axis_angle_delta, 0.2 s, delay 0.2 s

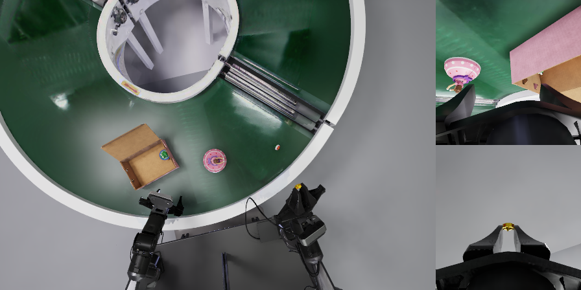R 238 -271 491, 68 9 73, -27 95 14, 17. L 280 128 156, 58 -29 -76, 50 87 4, 80. Camera 380 -85 1189, 4 -2 -100, -26 -97 1

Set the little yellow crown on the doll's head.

right position: 5.3 2.4 -2.9; rotation: -0.22 0.96 0.19 13.0; gripper: 1.4
left position: 0.0 0.0 0.0; rotation: 0.26 -0.64 0.73 0.1; gripper: 8.0
